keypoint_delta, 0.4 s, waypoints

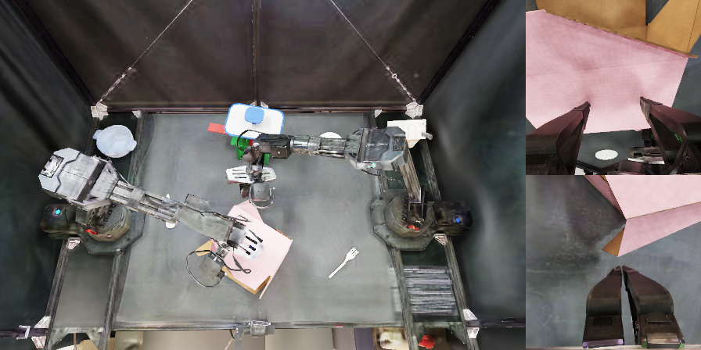R -50 977 377, -23 90 -37, -93 -32 -20, 0. L -46 881 216, 10 98 15, -83 0 55, 58. Camera 1033, 1 91 42, 100 -1 0

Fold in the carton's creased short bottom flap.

R492500491496500502496500502 L502506504489498504498502500
